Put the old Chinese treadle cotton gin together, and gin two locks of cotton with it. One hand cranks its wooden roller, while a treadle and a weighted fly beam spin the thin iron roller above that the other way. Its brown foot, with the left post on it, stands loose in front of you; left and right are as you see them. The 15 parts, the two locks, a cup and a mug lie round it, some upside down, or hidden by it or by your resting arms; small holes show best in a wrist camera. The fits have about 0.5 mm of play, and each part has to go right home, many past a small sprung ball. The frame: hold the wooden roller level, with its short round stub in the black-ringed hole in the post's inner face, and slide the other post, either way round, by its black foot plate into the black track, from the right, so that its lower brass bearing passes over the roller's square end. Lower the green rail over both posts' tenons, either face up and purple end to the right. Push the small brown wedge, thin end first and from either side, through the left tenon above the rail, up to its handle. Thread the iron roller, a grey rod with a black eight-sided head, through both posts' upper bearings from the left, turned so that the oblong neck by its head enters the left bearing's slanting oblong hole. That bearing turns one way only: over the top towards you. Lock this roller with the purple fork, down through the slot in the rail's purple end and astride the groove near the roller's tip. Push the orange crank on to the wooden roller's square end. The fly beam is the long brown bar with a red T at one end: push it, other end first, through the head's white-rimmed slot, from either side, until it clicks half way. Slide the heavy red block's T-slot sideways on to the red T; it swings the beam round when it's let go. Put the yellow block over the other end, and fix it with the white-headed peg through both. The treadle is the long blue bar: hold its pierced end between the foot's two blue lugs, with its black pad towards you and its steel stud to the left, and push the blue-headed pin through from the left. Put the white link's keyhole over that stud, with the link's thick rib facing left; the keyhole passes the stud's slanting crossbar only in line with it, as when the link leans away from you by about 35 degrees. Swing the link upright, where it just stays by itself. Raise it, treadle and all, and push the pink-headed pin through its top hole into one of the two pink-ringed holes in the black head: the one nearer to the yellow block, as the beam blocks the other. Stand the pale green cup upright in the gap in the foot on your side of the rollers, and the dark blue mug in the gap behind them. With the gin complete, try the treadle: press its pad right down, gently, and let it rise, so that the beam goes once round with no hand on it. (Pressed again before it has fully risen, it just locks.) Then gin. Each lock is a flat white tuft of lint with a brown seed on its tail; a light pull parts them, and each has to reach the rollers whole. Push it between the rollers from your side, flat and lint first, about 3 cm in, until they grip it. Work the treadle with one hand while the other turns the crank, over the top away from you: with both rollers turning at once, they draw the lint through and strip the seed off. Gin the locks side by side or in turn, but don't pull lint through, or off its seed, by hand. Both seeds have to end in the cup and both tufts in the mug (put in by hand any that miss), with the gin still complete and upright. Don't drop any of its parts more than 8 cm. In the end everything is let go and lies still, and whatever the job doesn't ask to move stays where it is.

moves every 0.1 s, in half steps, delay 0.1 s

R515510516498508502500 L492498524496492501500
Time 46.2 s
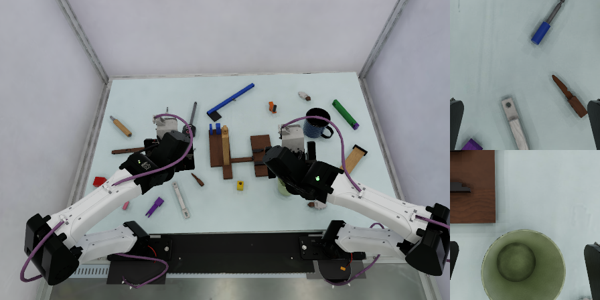C560 R543702358507557582599484503086 L452705366495563577600502505086

R532518531496516503500 L484494546492484499500
R563534553497530507500 L465492586487472498500
R584542570496538509500 L454482616487464494500
R599548573498542511492 L440488627486462492488
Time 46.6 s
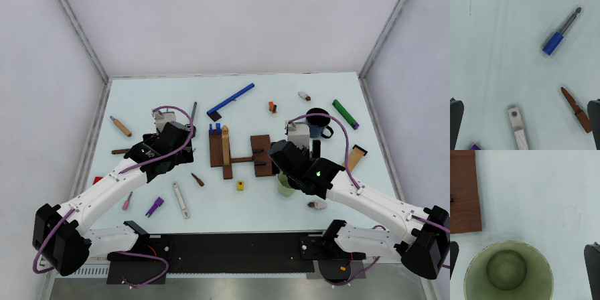C560 R552707364517560578598486489086 L447707376484569571598505518086

R603544572500540512492 L434494626486464492488
R606542566502538512488 L422506616486468492482
R611538559505536513494 L414514607486470490490
R615534550508534513493 L404522597488472490488
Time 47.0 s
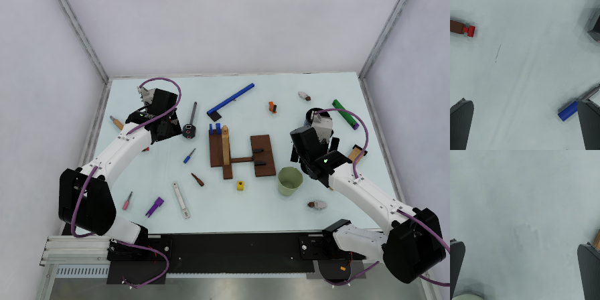C560 R569715371532563571594489467075 L435709393473574561593504537069

R619532541510534510500 L401526590488472490494
R621530528512532510500 L395530583490472490500
R624528522512530508500 L392534577490474490500
R612522512511526506500 L386540564492474487500
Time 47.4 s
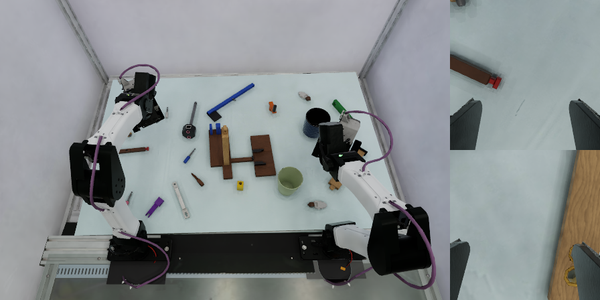C560 R589722374545565562584494446070 L418716406466580550585503553060

R601516508513522504500 L382542556492474487500
R573508509513514502500 L392538544494478489500
R554502508512510500500 L405534536496482491500
R531496513510504500500 L433522523497488492500
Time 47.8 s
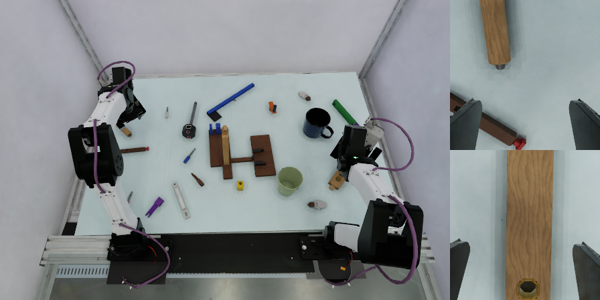C560 R605727373552565556575497434070 L399725414463584540575502566060

R515492514508500499500 L453512519499492494500
R508492513506498499500 L474498515
R506494509 L488492512
R508494509 L495490507
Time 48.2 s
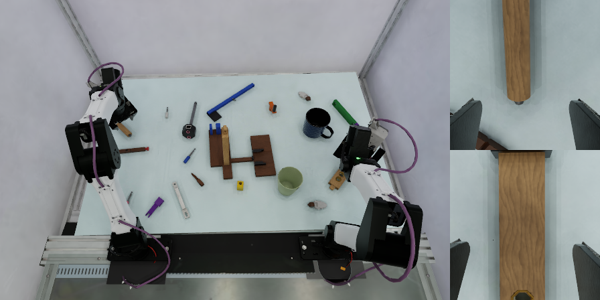C560 R607727374552564557574499433070 L391729416463586536572501570060

R507494507 L495490507
R507496507 L495488507
R505496505 L495490507
R503498504 L495490507
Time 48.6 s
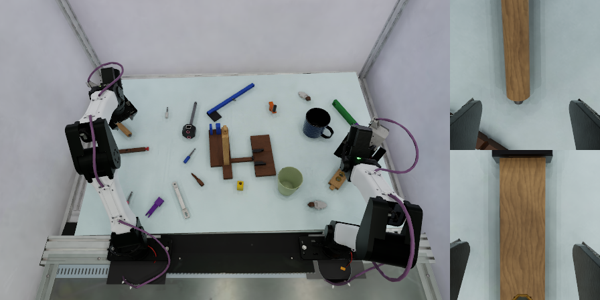C560 R608726375552563558574500433070 L391728416464586537572501569060

L494496503
hold
L498504498
hold
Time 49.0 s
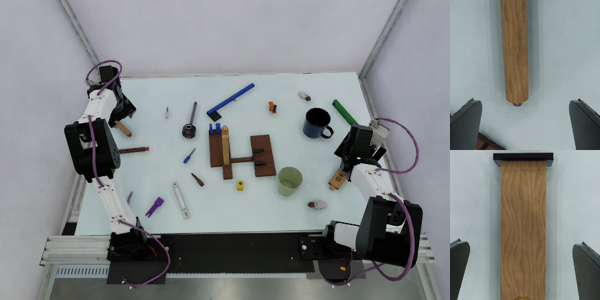C560 R608726375552562558575500433070 L391727417464585537572500569060

hold
hold
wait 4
R510512512 L491522504502498500491
R519524523500498500500 L481544506502498500491
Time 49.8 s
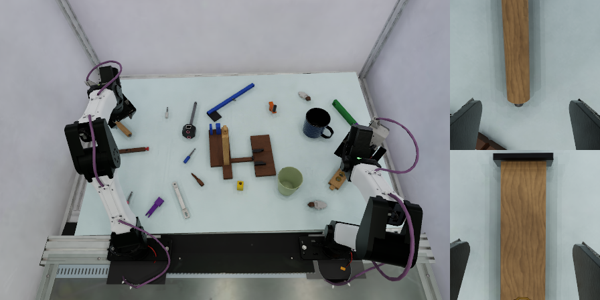C560 R608726375552562558575500433070 L391727416464586537572501569058

R519524525 L481546506500498500493
R518522529504496499495 L482560501
R514516532508494497495 L489562498
R514514530508494497500 L496552499
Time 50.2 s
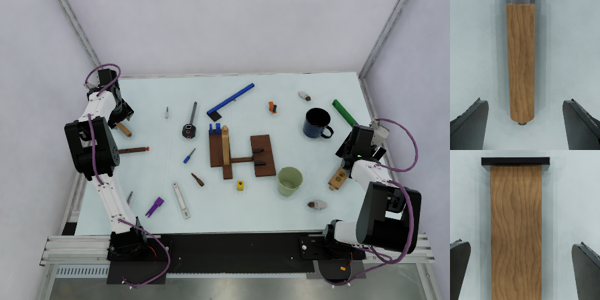C560 R611731377552564556574499433067 L388732417464586537571500570051

R510520521504496497500 L498548498
R505516513 L496542501
R502514510 L498540498
R501512506 L497536496
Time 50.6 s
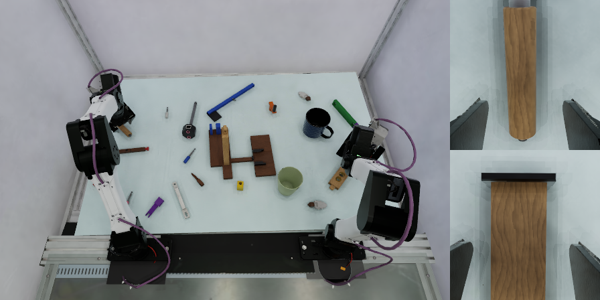C560 R612735380552564558575499434065 L388738418464586537572500570051

R501514504 L499530494
R501514504 L499522494
R499516504 L499518494
R498516502 L499518494
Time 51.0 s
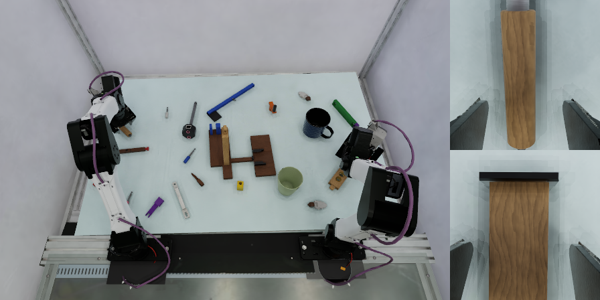C560 R612738380551563558575499434065 L388739418464585537572500570051

R498510502 L499516492
R498504502 L499510496
L500504498
hold
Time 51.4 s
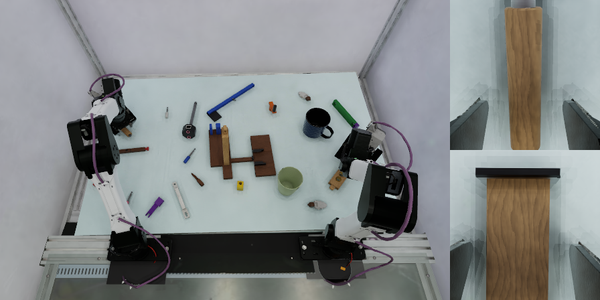C560 R612739380552563558575499434065 L387741417464586536571501570051

hold
hold
hold
hold
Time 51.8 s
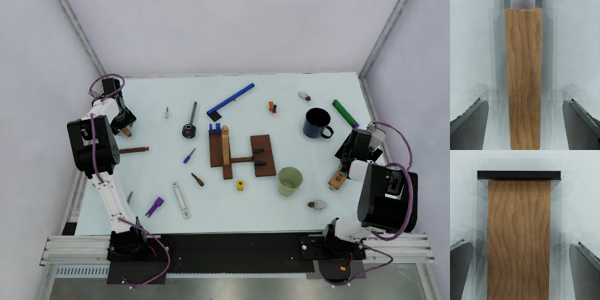C560 R612739380552562559575499434065 L387741417464586537571500570051

R498506500 L502504500
R498512502 L502510500
R498512502500498502460 L502510500500500500460
R498508502500498500460 L502508500500500500460
R498500502502498500460 L502506500500500500460
R500498500502500500461 L502504502500500500480
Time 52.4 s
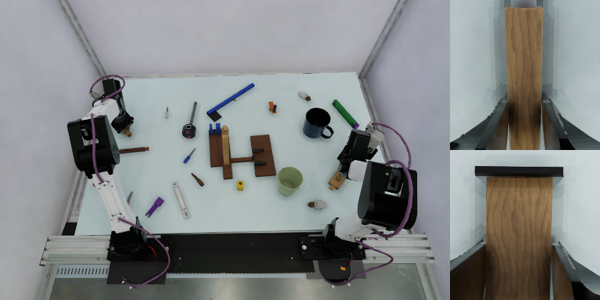C560 R612740380551563559576500435040 L388742417464586537571500570021

R500498500502500500460 L502504502500500500480
R500498500500500500460 L502504502500500500480
hold
hold
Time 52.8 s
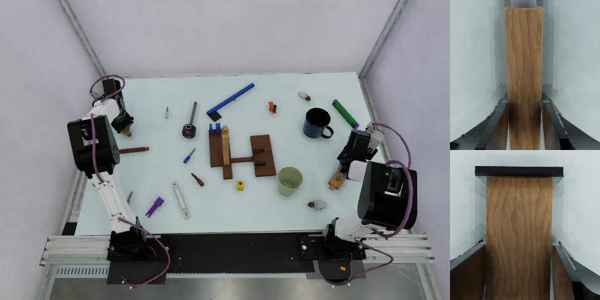C560 R612740380551563559576500435040 L387742417464586537571500570021

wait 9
L500478498
L502452498
L504424501
L509396506500504502490
L524370520503510506490
L542360527504518509490
L566348526503528514490
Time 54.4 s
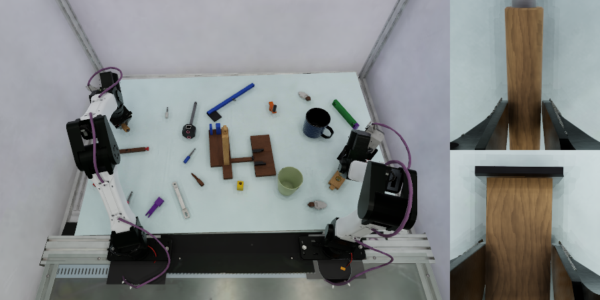C560 R612740380551563559576500435040 L389732420464586538573500568021

L577340522503534518490
L581338511502538522490
L580340501500538524490
L577340490501540526490
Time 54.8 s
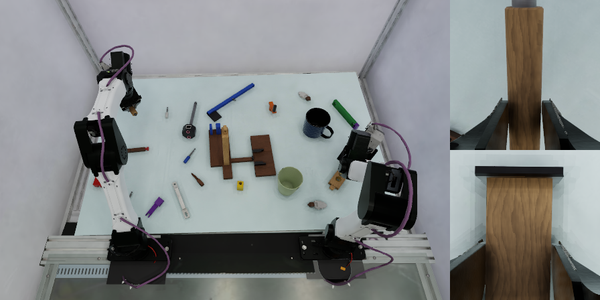C560 R612740380551563559576500435040 L402716427467583546584503555021

L578340481501540528490
L578348469502542530490
L578352459502542530490
L572358450502544532490
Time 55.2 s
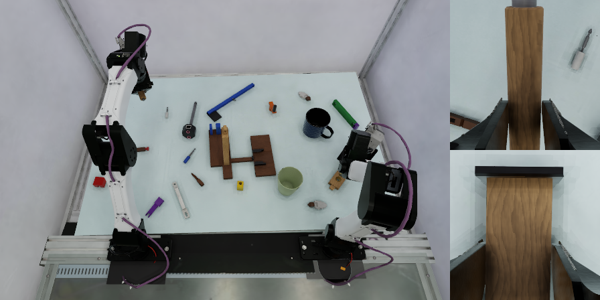C560 R612740380551563559576500435040 L420694430471577557594511533021

L567356445504544532490
L558360440506546531490
L553364435506546533490
L543376433506544533490
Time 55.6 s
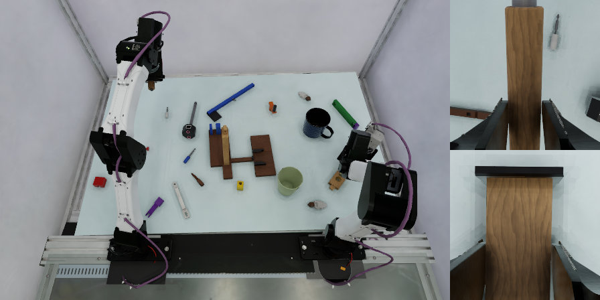C560 R612740380551563559576500435040 L434677427478572566597522510021

L538380432508544533490
L531388437510544533490
L526394440512544534490
L522396445514544534490
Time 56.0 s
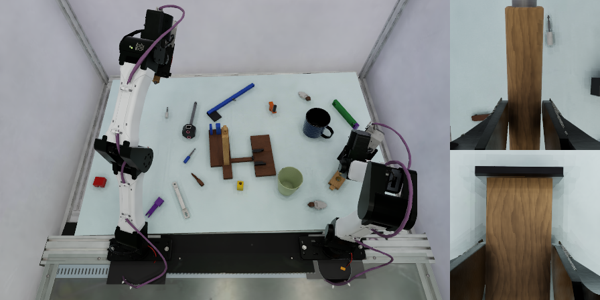C560 R612740380551563559576499435040 L443664422485567573593534488021

L521390447518546533490
L522378453524544532490
L523370459530546529490
L531374468534544528490
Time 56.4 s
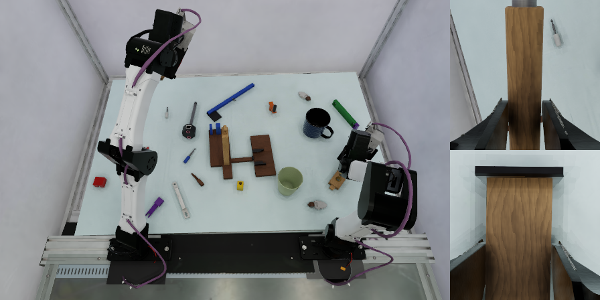C560 R612740380551563559576499435040 L451657420493563577582548469021

L536388477532544529490
R500480502 L549402491534544528490
R500460502 L559404501537544526490
R500440502 L575414510541544525490
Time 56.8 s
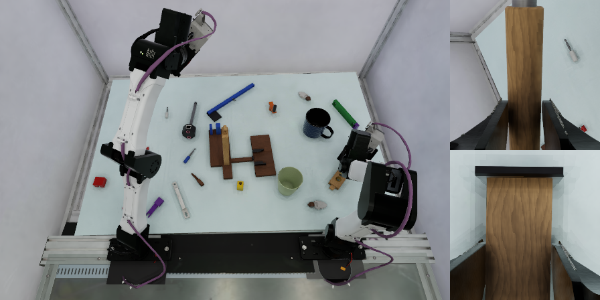C560 R612740379550565557576498435040 L460653421501558581564562455021

R501422508506500499490 L586418516545544522490
R497408519509500502490 L606424521550542519490
R488408523508498509490 L617430525552540517490
R475410521503496518490 L619448517552536515490
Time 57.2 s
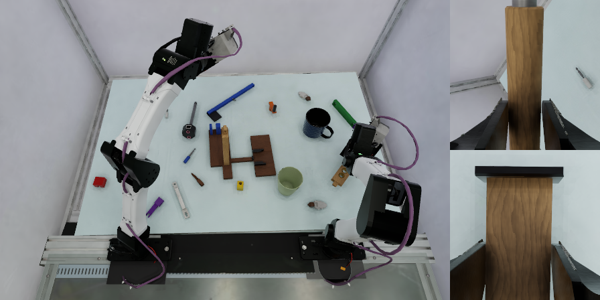C560 R612728380549564558577500436040 L478658425512553584542574447021

R462414517500496524490 L618454509551532511490
R447414508498496533490 L607464494550526509490
R435414498497496537490 L597458486549522503490
R424416484496498543490 L583452474549518499490
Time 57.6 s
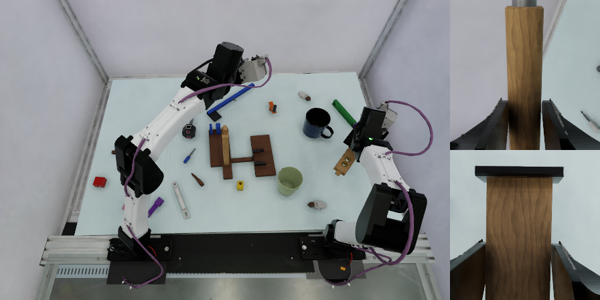C560 R607714383541570559577508437040 L499672425522548585520583448021

R414418473493498548490 L572444470548516493490
R405424461489500553490 L558442463545514492490
R399430452486502557490 L551444458545512490490
R396446446485504560490 L544446451543510488490
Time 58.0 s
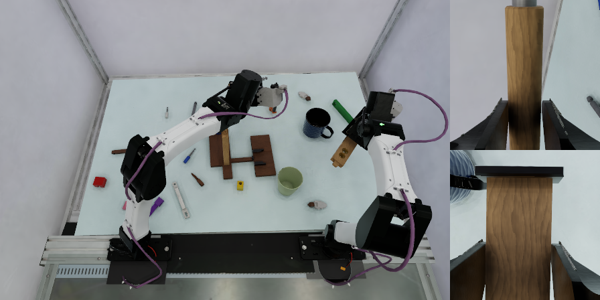C560 R597701380524579556574522437040 L512684420529542586508589454021

R396458442481506561490 L539448448540510486490
R398472446478508559490 L533450445538508485490
R401480449478508559490 L526450444536508485490
R405492461476510557490 L520450441534508484490
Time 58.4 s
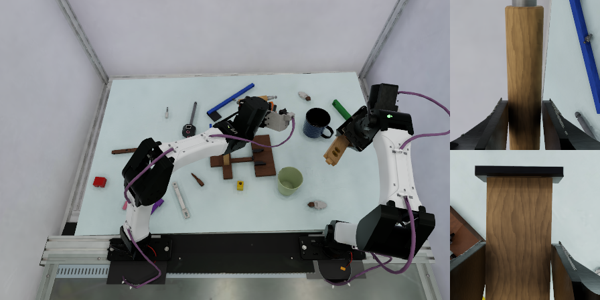C560 R584695372505588548565534432040 L519695410534537586500592461021

R407500470474512558490 L513450441534506484490
R430502485481510542490 L507428460529504480490
R453502497489506528490 L501408482526500477490
R474500505495504517490 L496390499522496476490
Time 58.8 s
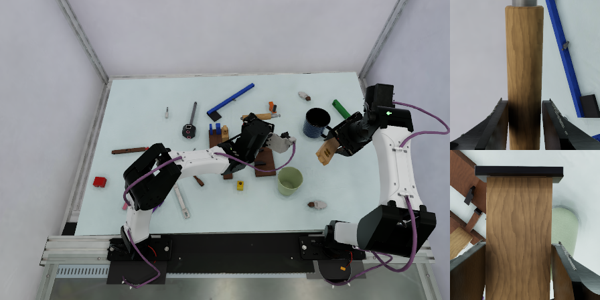C560 R575694368489591540554539426040 L523702402539533586496594466021

R483500507498502511490 L492392503520494476490
R485500509498502509490 L490402502517496481490
R488500510499500508490 L490408500515496481490
R490500510499500506490 L492414499513496483490
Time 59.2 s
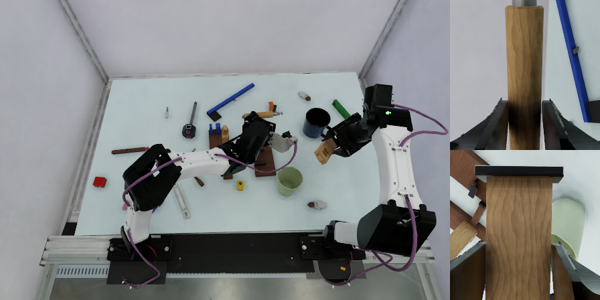C560 R573694368487591539552539424040 L523697402539528588500595470021

R493498507 L494432499510498486490
R495496505 L498462500507498493490
R498496502 L503490504
L507506503
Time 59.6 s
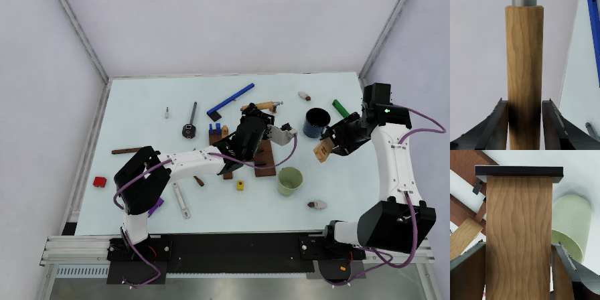C560 R572694368485591538551540424040 L521687402539520590507597475021

L507508503
L507510503
L504514501
L502520502
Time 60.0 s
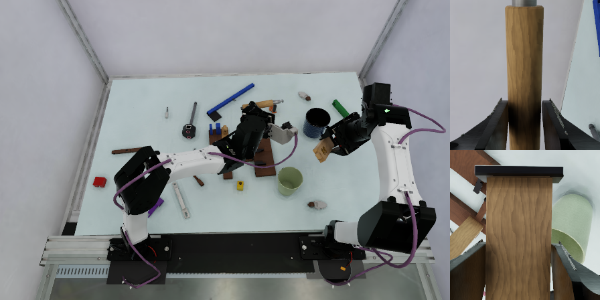C560 R572694368485591538551540424040 L521686402539519590508597476021

L504520501
L502518502
L502514500
L500506500
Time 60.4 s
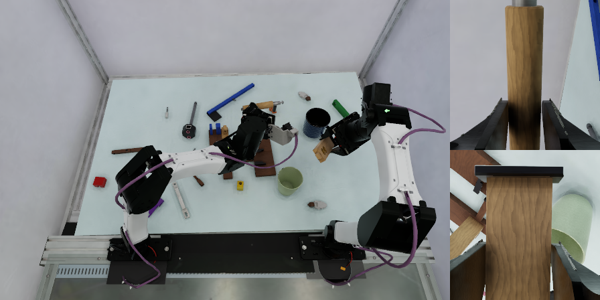C560 R572694368485591538551540424040 L522688403539521590507597475021

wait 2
R480508500492504514490 L500520480500504502490
R459514499484508525490 L503540459503506504490
R443524502474512537490 L498556443505508505490
R432536507468514545490 L493560432507510505490
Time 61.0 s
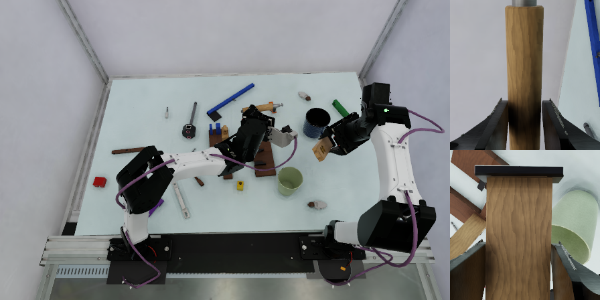C560 R569695369480591536547541422040 L522694399540522589503597475021

R428542509462516546490 L486542435511508502490
R429544511460518546490 L479524441513506495490
R428548515458518546490 L470510447515504493490
R429550521458520546490 L465502445515504491490
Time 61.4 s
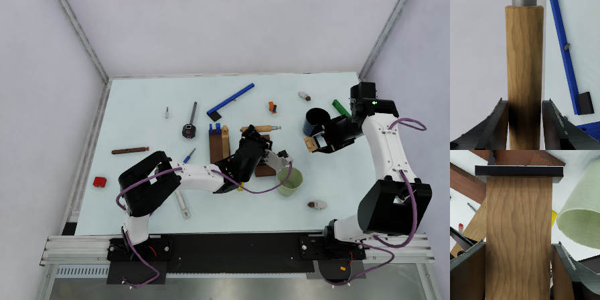C560 R560701372464591523534536413040 L520706389544524587495597476021

R427556524455522545490 L461488452514502489490
R426558526455522543490 L458478461514502487490
R423566524453522541490 L467468478512500488490
R423572524450522540490 L477466488510500488490
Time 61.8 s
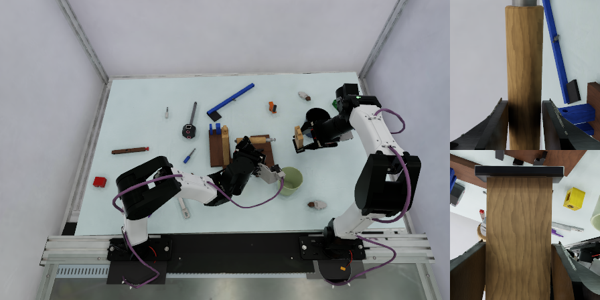C560 R551709378451586511521524405040 L515709383546521586495598479021

R424578518450522538490 L489468494506498491490
R427582514451520533490 L489474494504498491490
R440570503460516528490 L489480494503498493490
R450562493468512522490 L489480494503500493490
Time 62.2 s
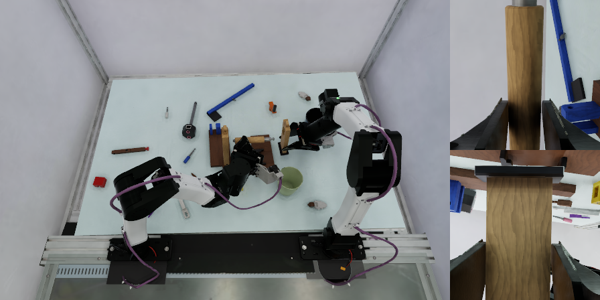C560 R542721384441581500511509401040 L515707383546519587496598481021

R468538483477510517490 L491482494503500493490
R480520479482508513490 L495488495
R487510476484506511490
R489508472483504509490 L500506498
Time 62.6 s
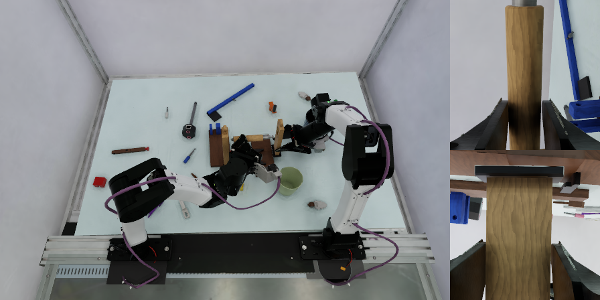C560 R539725386438579500507506400040 L514704382546515587500598483021

R490508469483502509490 L500508498
R490508467483500509490 L500508500
R491508471485500507490 L500504500
R494504479489500504490 L502504500
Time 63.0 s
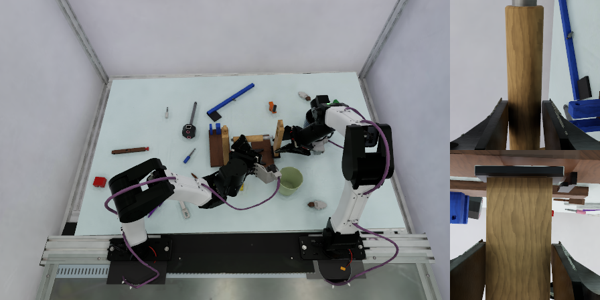C560 R539726384437577499507504400040 L514704382546516587500598482021

R495502485491500504490 L500504500
R498502488492500501490 L500504500
R501502494 L500504500
R501502496 L500504500
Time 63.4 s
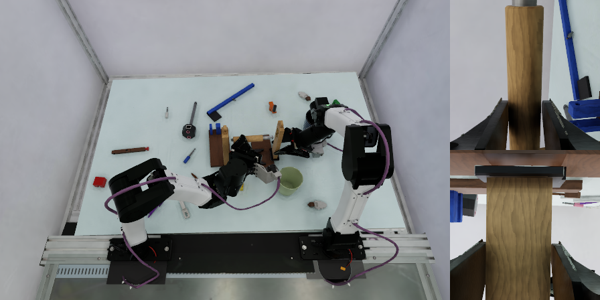C560 R538726382435576496506500400040 L514704382546516587500598482021

hold
L502504500
hold
hold
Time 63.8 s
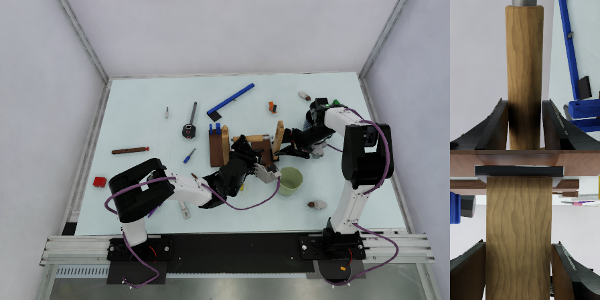C560 R538726382435576495506498400040 L514704382546516587500598482021

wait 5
R494504503 L494504501
R491508504504498499490 L490504502
R484512503 L486504503
R487512505 L484504503
R487516505 L490498502
R489518504 L494492501
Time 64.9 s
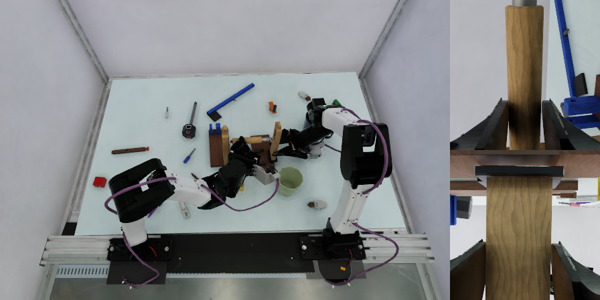C560 R536727382435576494508499400040 L513706382546517587498598481021

R489518504 L496488503
R493514505 L496488503
R495510507 L496488503
R499508506 L496488503
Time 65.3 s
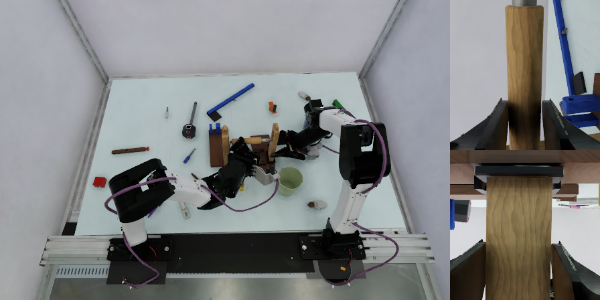C560 R534728382435576494508499400040 L512707381546518587498598481021

R499508504 L496486503
R501506504 L498486502
R501506504 L500488502
R501506504 L500494500
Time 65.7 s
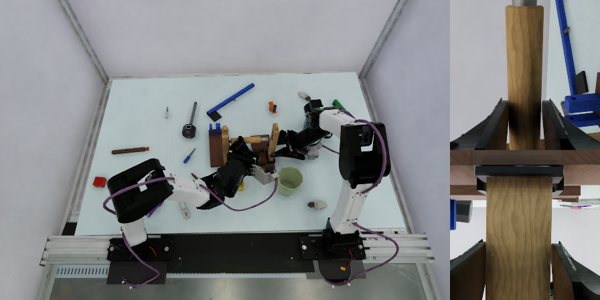C560 R534729382435576495507499400040 L512705382546516587499598482021

R500504502
R500504502
R500504502
R502504500
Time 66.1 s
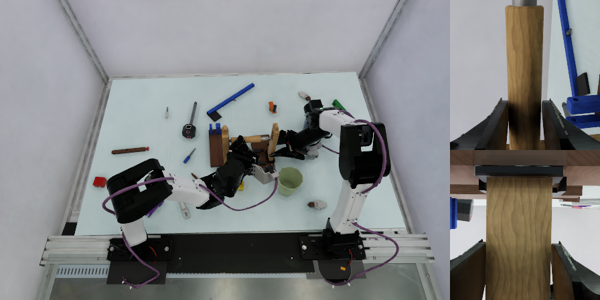C560 R534729382434575495507500400040 L512705382547516587500598482021

R502504500
R502504500
R502504500
R502504500
R502504500
R502504500 L496502501
R502504500 L492500499
L486500501
L484498501
L488498500
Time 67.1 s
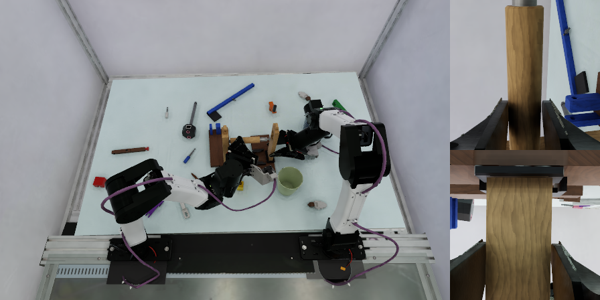C560 R534729382434575495507500400040 L511705381547517587499598482021

L492500501
L496504501
L498502502
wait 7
R494502499
R490504500 L500502500
R484504499
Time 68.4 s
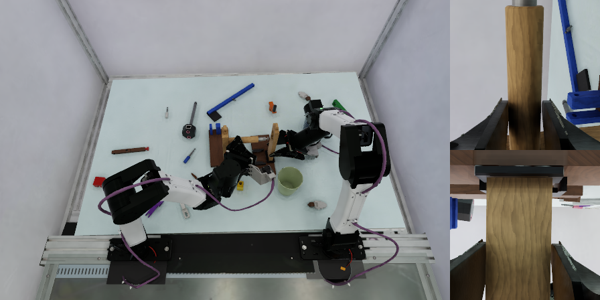C560 R534729382434575495507500400040 L510705381547516587500598482021

R481504497
R481504495
R481504495
R479504494
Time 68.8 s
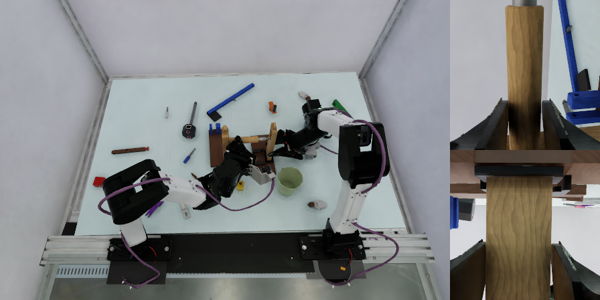C560 R533729383434575496506500400040 L510705381547516587500598482021

R474504493
R474504493
R476504492
R477504494
